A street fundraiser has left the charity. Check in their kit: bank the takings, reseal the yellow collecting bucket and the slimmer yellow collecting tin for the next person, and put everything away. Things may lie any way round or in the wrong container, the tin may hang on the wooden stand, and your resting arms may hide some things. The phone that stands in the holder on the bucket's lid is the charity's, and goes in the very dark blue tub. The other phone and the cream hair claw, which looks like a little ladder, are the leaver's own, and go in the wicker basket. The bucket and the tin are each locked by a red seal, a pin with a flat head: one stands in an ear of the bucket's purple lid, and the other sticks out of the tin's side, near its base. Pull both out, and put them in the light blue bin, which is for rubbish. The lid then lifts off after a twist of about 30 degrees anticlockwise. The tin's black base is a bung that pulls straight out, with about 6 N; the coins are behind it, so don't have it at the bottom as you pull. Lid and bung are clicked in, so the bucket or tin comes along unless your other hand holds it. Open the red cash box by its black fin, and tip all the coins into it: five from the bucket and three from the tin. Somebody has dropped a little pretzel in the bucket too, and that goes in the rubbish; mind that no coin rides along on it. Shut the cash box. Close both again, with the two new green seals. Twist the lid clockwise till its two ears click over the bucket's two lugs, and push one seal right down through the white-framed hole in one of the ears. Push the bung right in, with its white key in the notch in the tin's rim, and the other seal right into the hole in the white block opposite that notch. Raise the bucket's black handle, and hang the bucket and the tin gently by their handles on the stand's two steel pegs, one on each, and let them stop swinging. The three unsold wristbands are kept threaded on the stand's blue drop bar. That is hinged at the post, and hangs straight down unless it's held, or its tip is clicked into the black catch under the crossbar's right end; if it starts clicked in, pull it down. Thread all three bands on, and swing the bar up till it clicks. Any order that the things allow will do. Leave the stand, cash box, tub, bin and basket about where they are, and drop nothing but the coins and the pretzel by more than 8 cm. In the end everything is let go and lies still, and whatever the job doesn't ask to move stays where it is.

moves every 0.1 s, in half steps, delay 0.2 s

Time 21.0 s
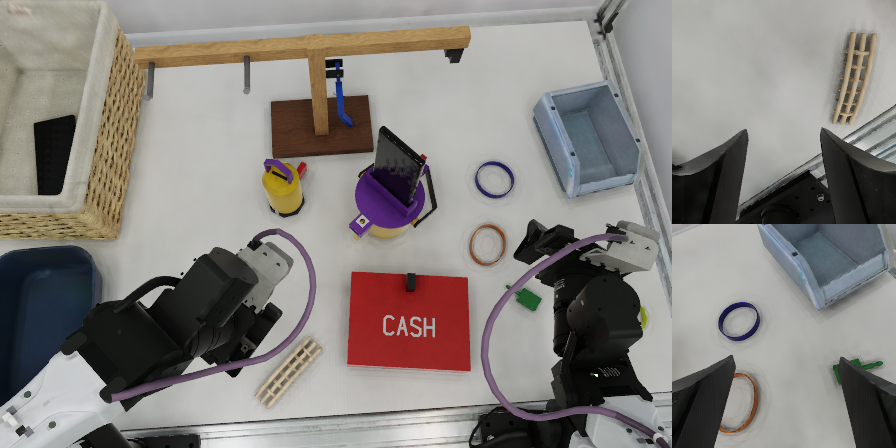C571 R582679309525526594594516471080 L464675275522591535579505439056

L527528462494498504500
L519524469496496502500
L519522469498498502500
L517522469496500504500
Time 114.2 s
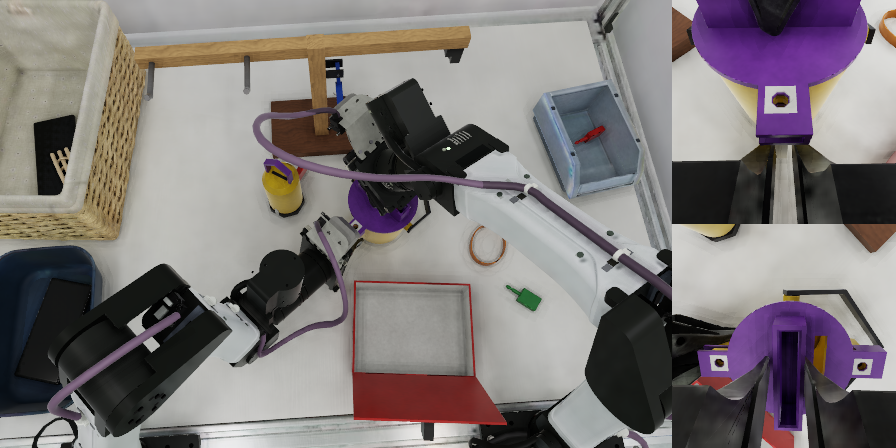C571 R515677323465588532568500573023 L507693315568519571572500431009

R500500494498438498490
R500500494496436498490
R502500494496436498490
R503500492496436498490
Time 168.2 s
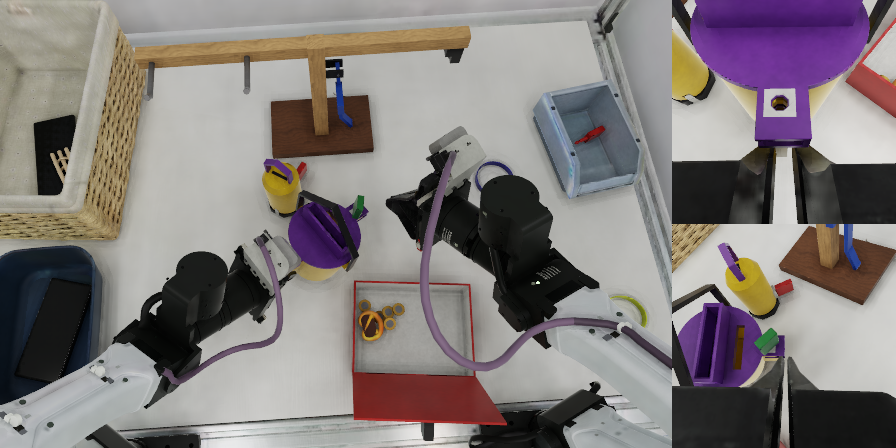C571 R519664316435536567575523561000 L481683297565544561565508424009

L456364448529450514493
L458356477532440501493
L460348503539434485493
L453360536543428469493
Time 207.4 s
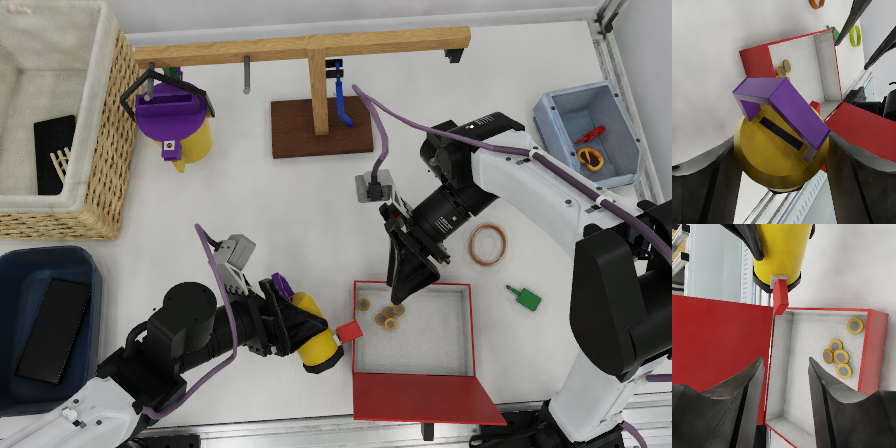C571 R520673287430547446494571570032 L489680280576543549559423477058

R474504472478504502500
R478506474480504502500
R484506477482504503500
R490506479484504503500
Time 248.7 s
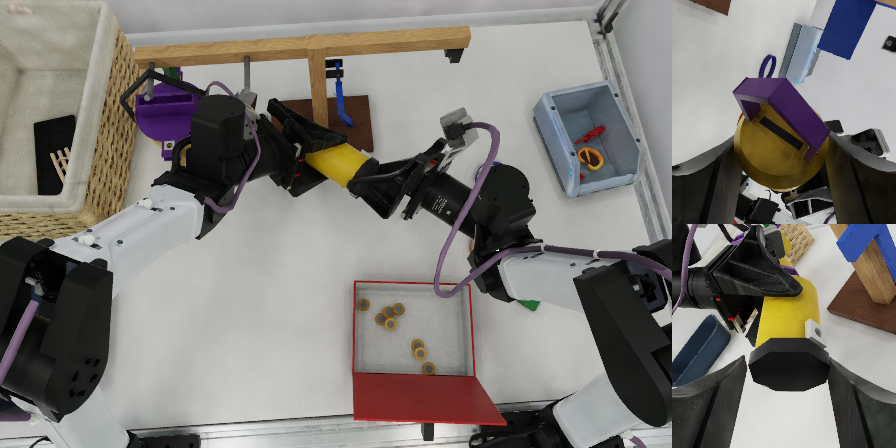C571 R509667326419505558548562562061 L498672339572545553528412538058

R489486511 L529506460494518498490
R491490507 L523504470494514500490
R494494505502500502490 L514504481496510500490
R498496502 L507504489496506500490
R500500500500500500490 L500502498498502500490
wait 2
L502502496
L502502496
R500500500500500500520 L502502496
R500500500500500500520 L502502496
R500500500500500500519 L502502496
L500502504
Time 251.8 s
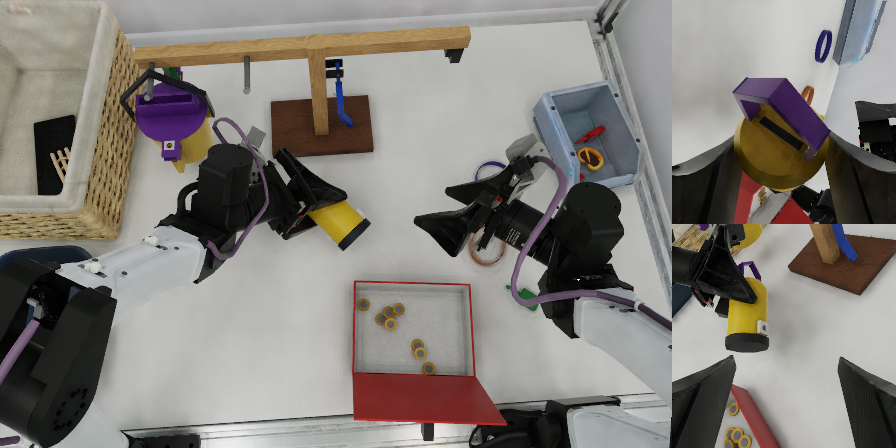C571 R536670315421520558561541568080 L496685323568553551550416521058

R565564415488478471478 L495484465535512519490
R563560413488478473500 L495476467536512521490
R561554415490476473500 L494470471536512521490
R559542420492476475500 L494472471534510521490
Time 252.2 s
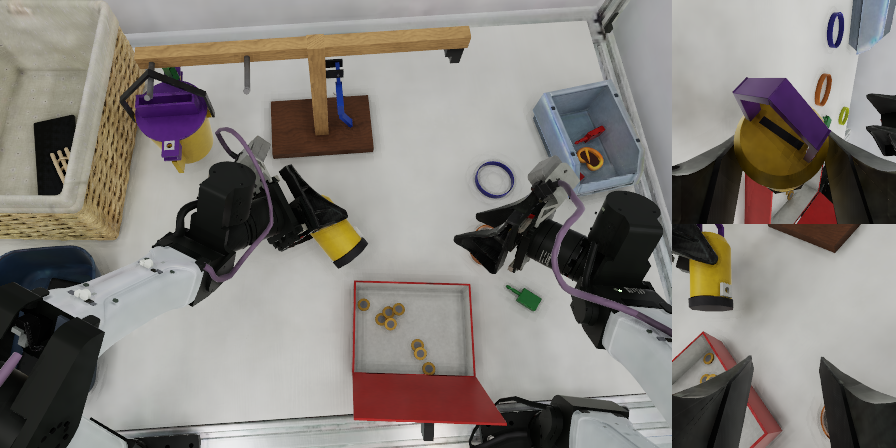C571 R550676309425534556565529570050 L495684317566552554559420506058

R556534422494474477500 L492474469530508523490
R555532418496474480500 L488480469528508524490
R549532418495474482500 L486482471526506526490
R547532415493474483500 L484480473526506526490
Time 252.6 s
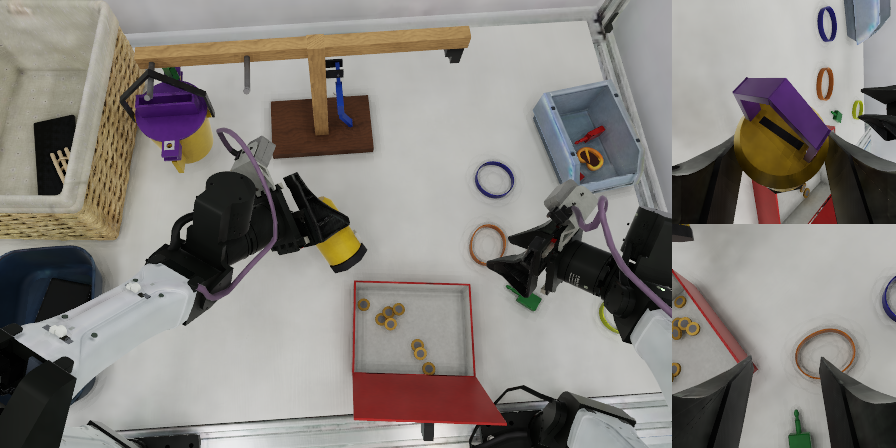C571 R563682302430548553567517572050 L496678315565548559566425489058

R545530417495476484500 L484478475528504528490
R548526424495478484500 L484480475526504526490
R550526424495480482500 L484482477526502528490
R550526426496480480500 L482484478526500528490
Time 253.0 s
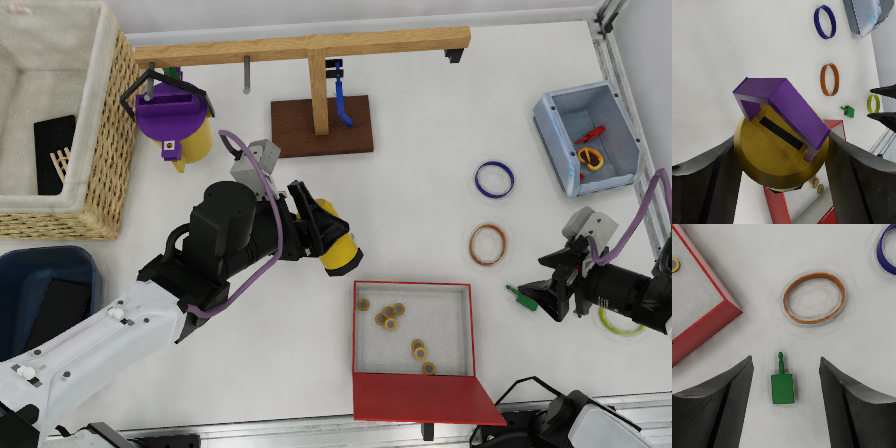C571 R575686294434558549563508577050 L495671312562546564572435477058

R548524428495480482500 L482486480526500528490
R523516444495482492500 L478484478530498530490
R499506460494486502500 L476482478535496533490
R480500472495490508500 L474492476537494537490
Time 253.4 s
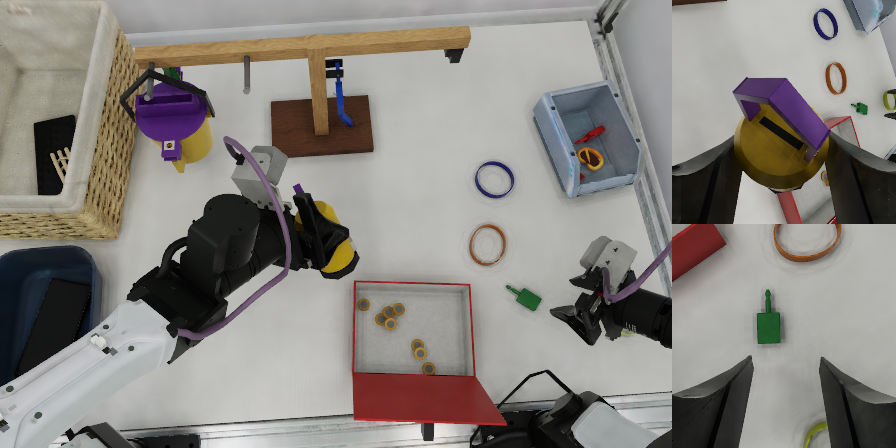C571 R587690287442567547560497580050 L495666309558544568578447467058

R476496478493494511500 L472500478541490537490
R476494480493498513500 L466522477541486539490
R476494480491500515500 L462540479541482537490
R477494482493502515500 L461552481543480534490
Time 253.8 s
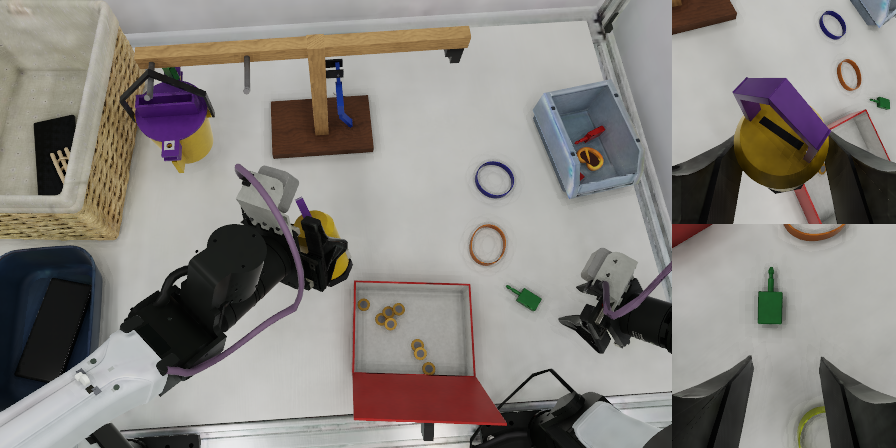C571 R589691285442569544555493583050 L493662304553540575584466458058

R481494486493502513500 L463556483544478528490
R487496493495502510500 L469542491541478519490
R490496497497502508500 L476548502533480513490
R496496502 L479556508528480506490
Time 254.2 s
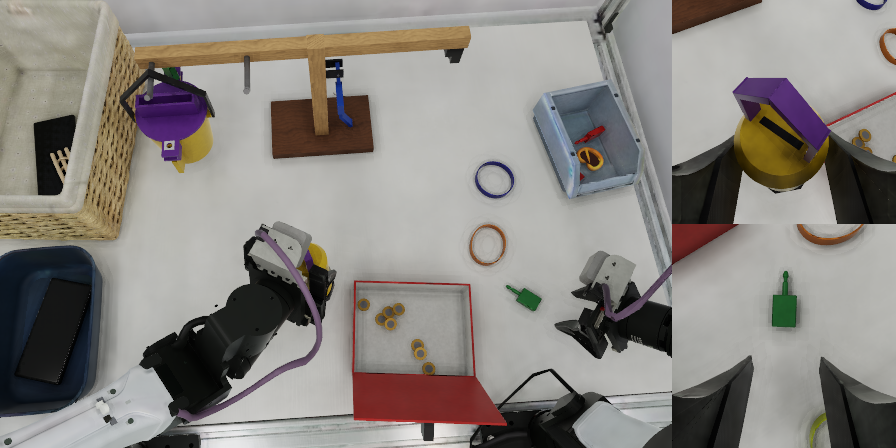C571 R587691282439568541554498584050 L490673297543537582590489457058

R498496504 L481566507524482504490
R500498506 L486550503520486500490
R502498506 L490520505516490495490
R502498504 L489502507513492493490
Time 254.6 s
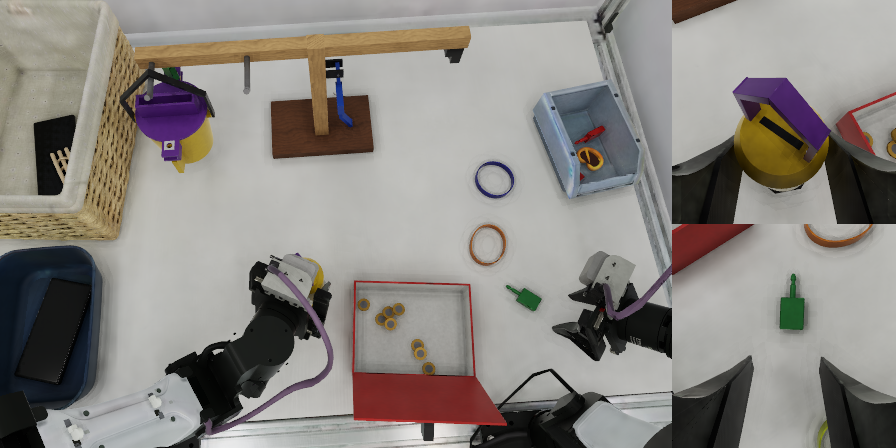C571 R586691282438567540554501584050 L488684296536532588592501462058

R502500504 L488506503508494497490
L482520499502494502490
L477534492497496510490
L469548485493496517490
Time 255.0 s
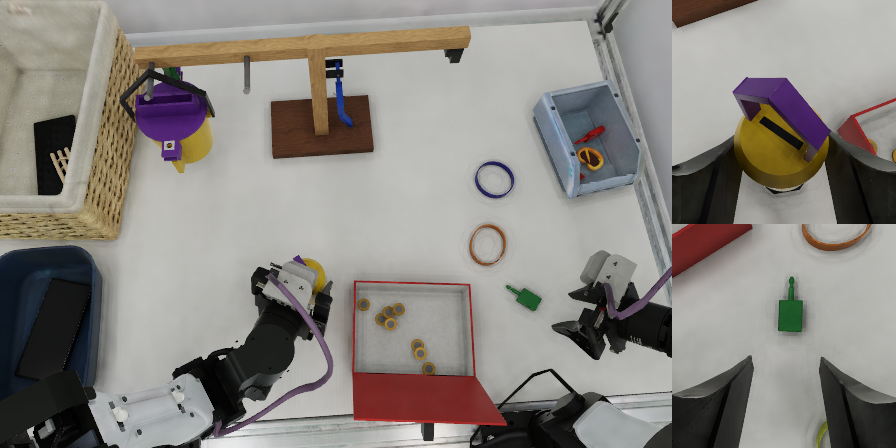C571 R585690282437567541555501584050 L488685296536526590593500463058

L463556481490498521490
L462564479488498525490
L462564479488498525490
L462564479488498525490
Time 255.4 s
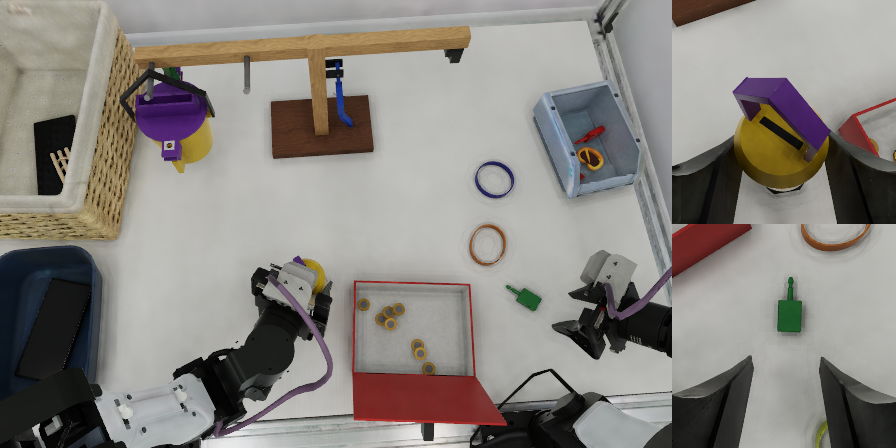C571 R586690282437566541555500584050 L488686296536526590593500463058

L465554483490498521490
L467548485491496517490
L471544488493496515490
L473538490493496513490
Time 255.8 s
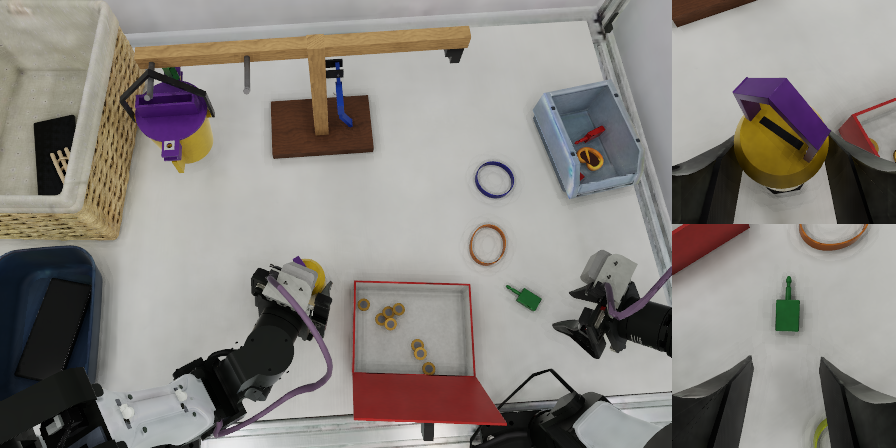C571 R586690282438567541555500584050 L488686296536526590593500463058

L475532490495496512490
L477528492497496510490
L480522494497496508490
L480524494497496508490
L480524494497496508490
L480524494497496508490
L480524494497496508490
L480524494497496508490
L480522494497496508490
L480522494497496510490
L482522495497496510490
L484522495495498510490
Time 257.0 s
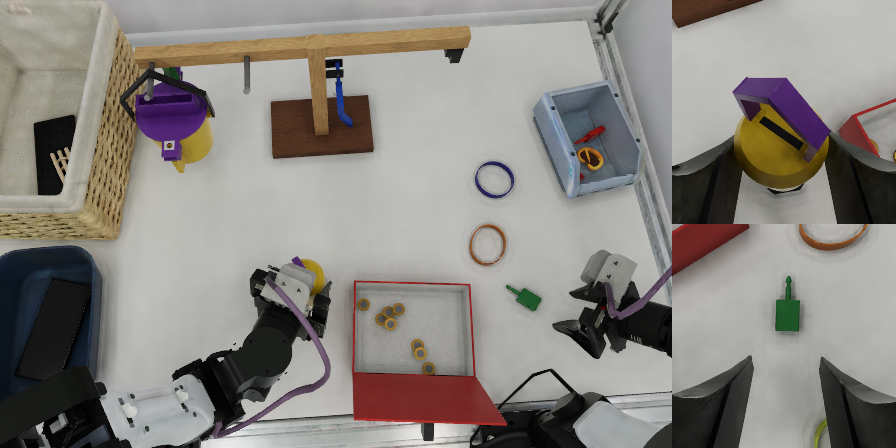C571 R586690282438567541555500584050 L488686296535525590593499464058

L486522495495498510490
L486522495495500510490
L489522493495500510490
L489522493495500510490
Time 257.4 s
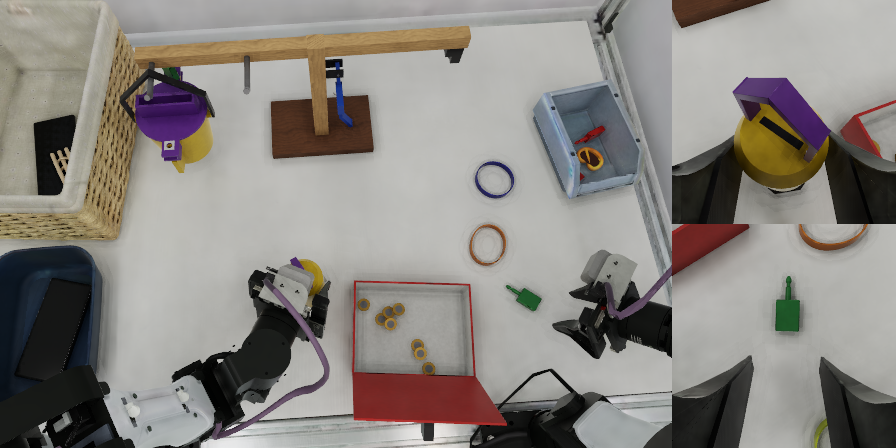C571 R586690282438567541555500584050 L487686296535524591593499464058

L490520495493500509490
L490518495495500510490
R483514509 L492518495495500508490
R469526516500502502500 L492518495495500508490
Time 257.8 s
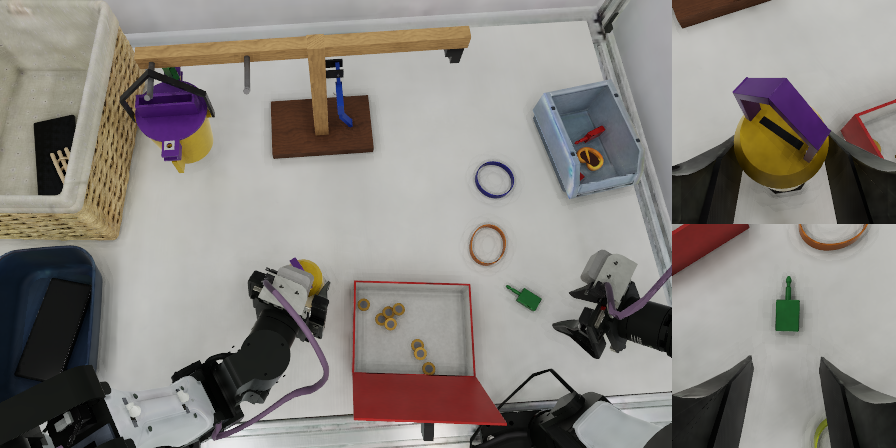C571 R586690282438567541555500584050 L487686296535524591593500464058

R460534521 L492518495495500508490
R464530525502504502500 L492518495495500508490
R484516527504506500500 L492518495495500508490
R490510527506506498500 L492518495495500508490
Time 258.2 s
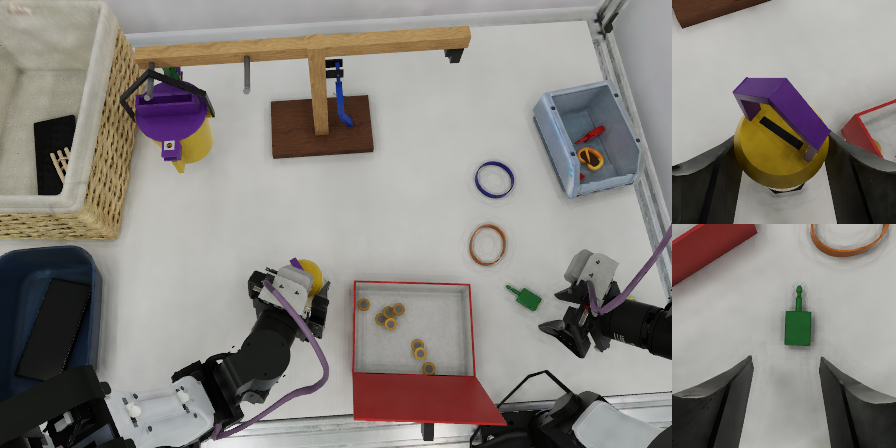C571 R581695283436567538554503584050 L487686296535524591593500464058

R490510525506504498500 L492518495495500508490
R484512521 L492518495495500508490
R484510519 L492518495495500508490
R487508517506502500500 L492518495495500508490
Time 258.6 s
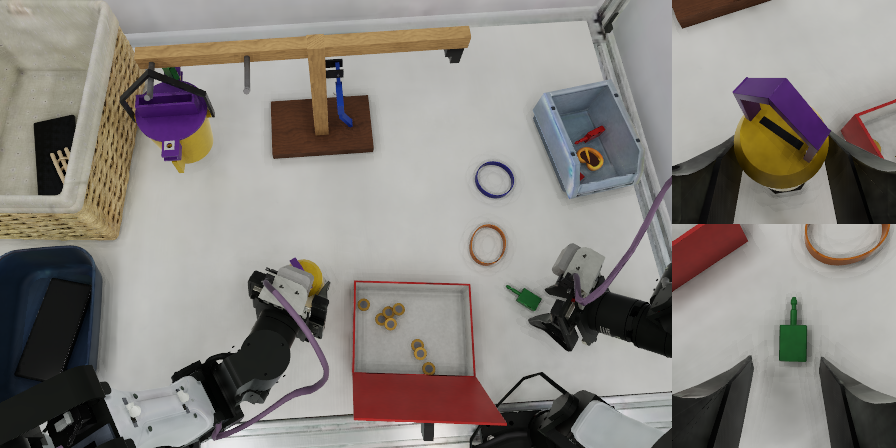C571 R579697285437567539556504583050 L487686296535524591593500464058

R487508517506500500500 L492518495495500508490
R489506515506500500500 L492518495495500508490
R489506515506500500500 L492518495495500508490
R489506513 L492518495495500508490
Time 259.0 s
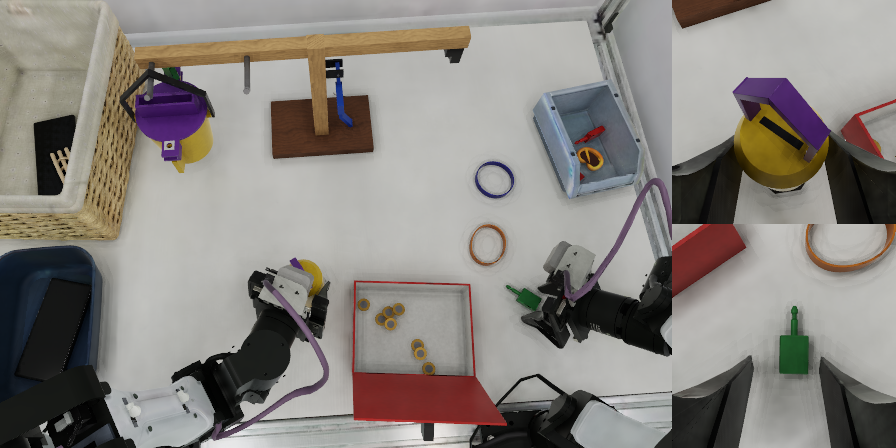C571 R577699286437567540556504582050 L487686296535524591593500464058

R489504509 L492518495495500508490
R491502507 L492518495495500508490
R494500505 L492518495495500508490
R494500505 L492518495495500508490
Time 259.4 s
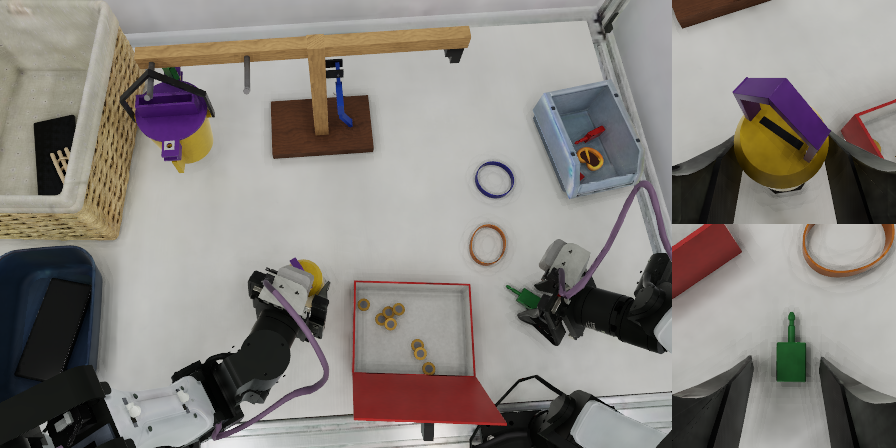C571 R576700287438567540557503582050 L487686296535524591593500464058

R494500504 L492518495495500508490
R494500504 L492518495495500508490
R494500504 L492518495495500508490
R496500502 L492518495495500508490
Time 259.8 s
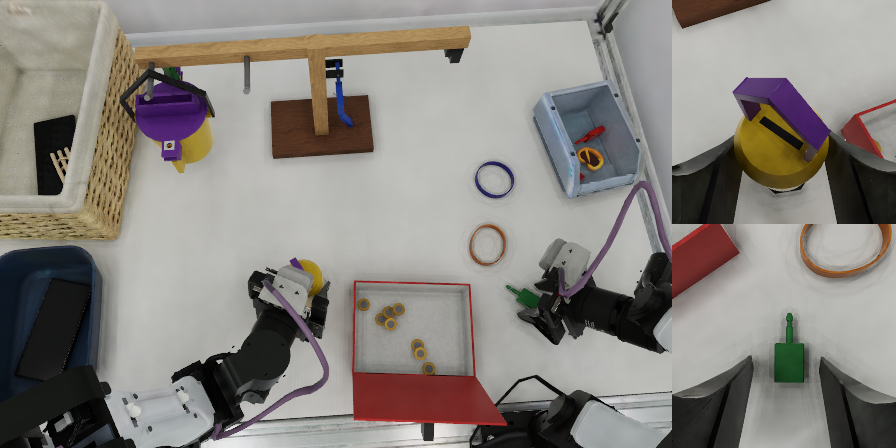C571 R576700288438567541557503582050 L487686296535524591593500464058

L492518495495500508490
L492518495495500508490
L492518495495500508490
R500500500500500500460 L492518495495500508490
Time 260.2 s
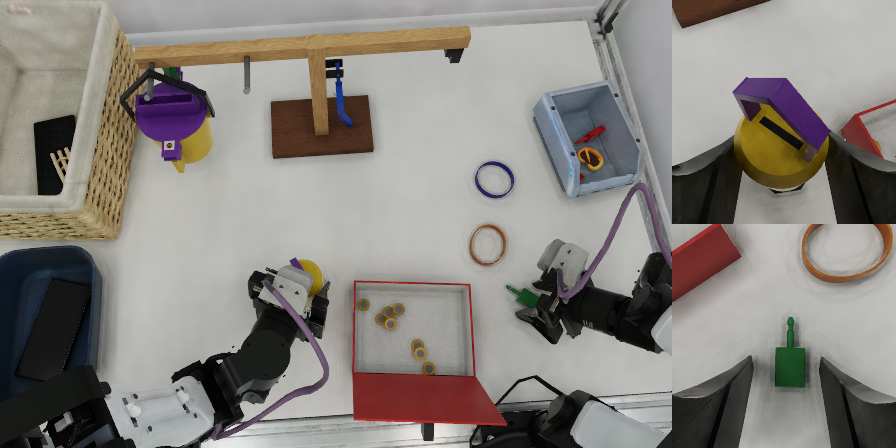C571 R576700288437566541557502582050 L487686296535524591593500464058

R500500500500500500460 L492518495495500508490
R500500500500500500461 L492518495495500508490
R500500500500500500476 L492516495495500508490
R500500500500500500476 L492518495495500508490
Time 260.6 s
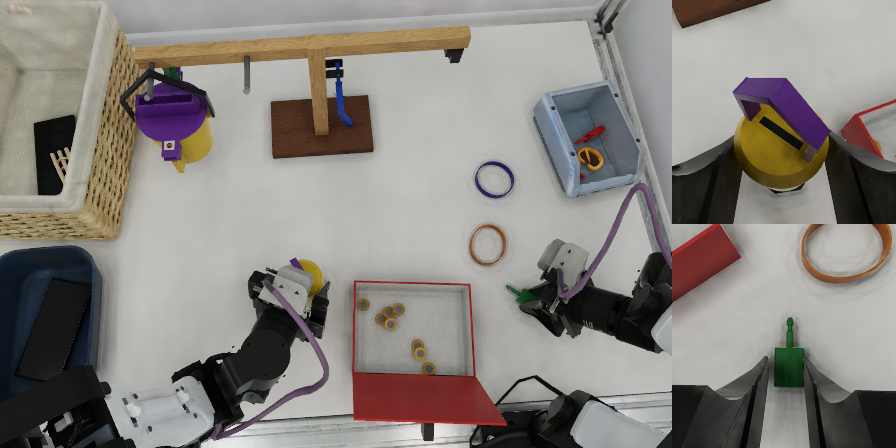C571 R576700288437566541557502582024 L487686296535524591593500464058

R500500500500500500476 L492518495495500508490
R496466502500498500490 L492518495495500508490
R492432501498496500490 L492518495495500508490
R461412513496480500490 L492518495495500508490
R432406525492466499490 L492518495495500508490
R410430523484460501490 L492518495495500508490
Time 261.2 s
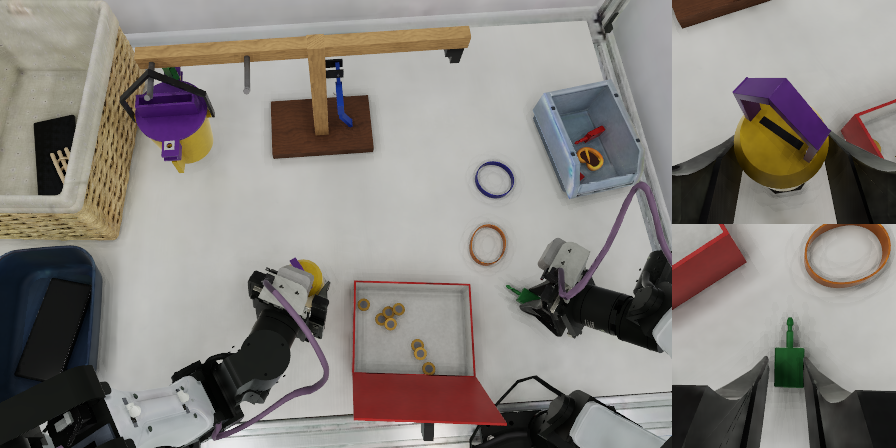C571 R575696289437566541555501584024 L487686296535524591593500464058

R411452515478464500490 L492518495495500508490
R435468511478476498490 L492518495495500508490
R442476517482476495490 L492518495495500508490
R442478525485474493490 L492518495495500508490
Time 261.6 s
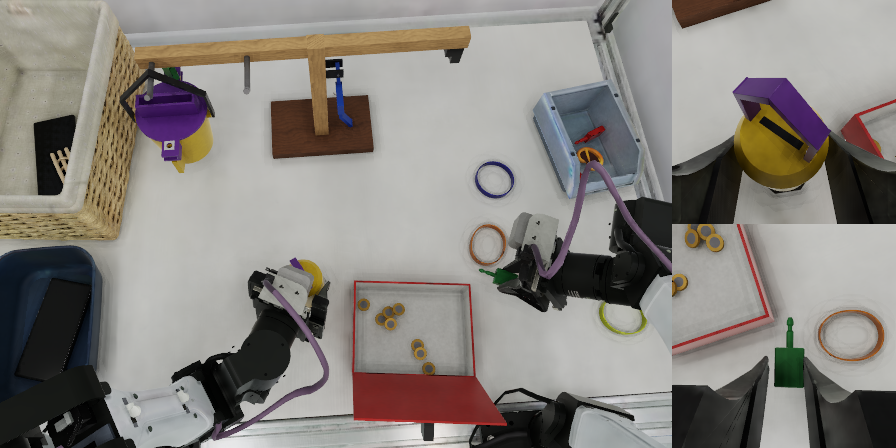C571 R561684293428565523533503594024 L487686296535524591593500464058

R448482526489474491490 L492518495495500508490
R444486528489472491490 L492518495495500508490
R442490527489470489490 L492518495495500508490
R450492526491472489490 L492518495495500508490
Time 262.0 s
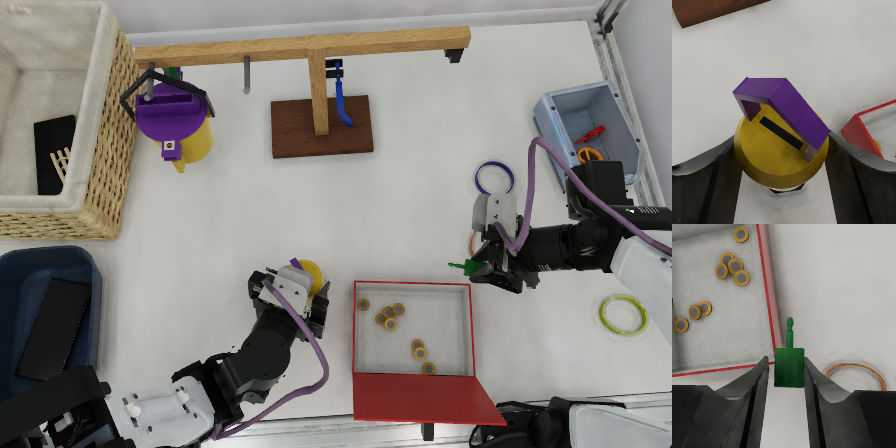C571 R550681296425565506517510598024 L487686296535524591593500464058

R444498526493470489490 L492518495495500508490
R442504523493468489490 L492518495495500508490
R450504522495470490490 L492518495495500508490
R444512524497466490490 L492518495495500508490
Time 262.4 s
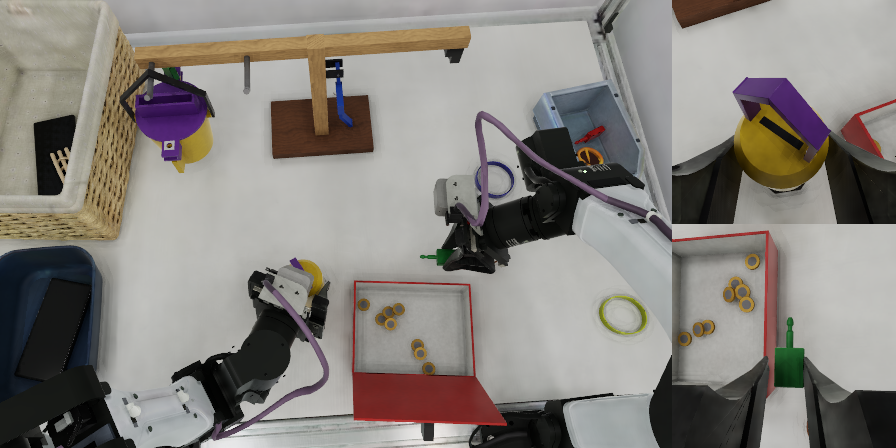C571 R539680300425566490500516599024 L487686296535524591593500464058

R444516520497462490490 L492518495495500508490
R452514518499466492490 L492518495495500508490
R449524514497462492490 L492518495495500508490
R449528508497460492490 L492518495495500508490
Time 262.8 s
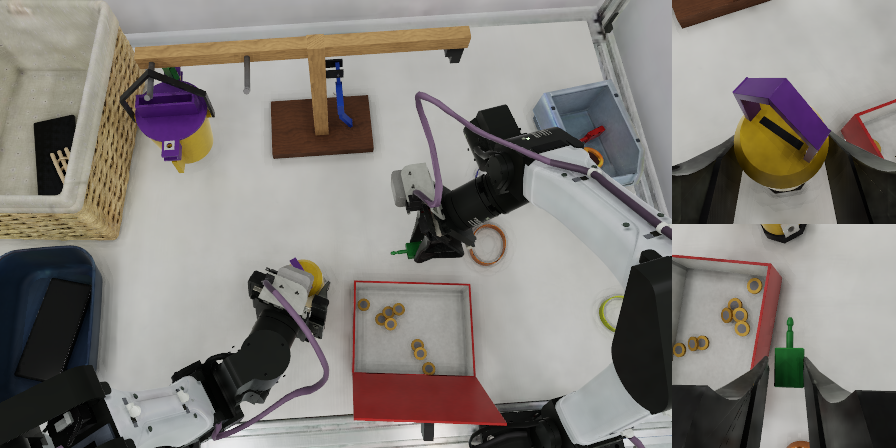C571 R528682304429565474484520597024 L487686296535524591593500464058

R455524508499464492490 L492518495495500508490
R454530502499464492490 L492518495495500508490
R464530495499466492490 L492518495495500508490
R468528501498468494490 L492518495495500508490
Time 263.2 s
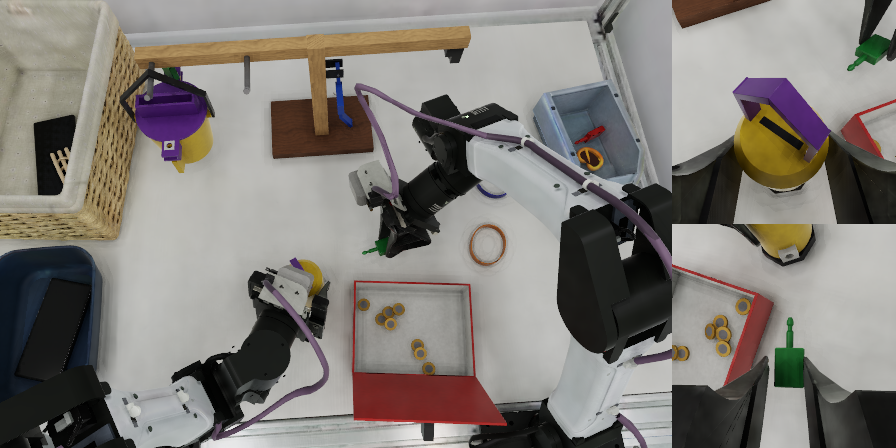C571 R518687306435564460468524591024 L487686296535524591593500464058

R474528500498470494490 L492518495495500508490
R482520495501476492490 L492518495495500508490
R489512491501482492490 L492518495495500508490
R491504491503484492490 L492518495495500508490
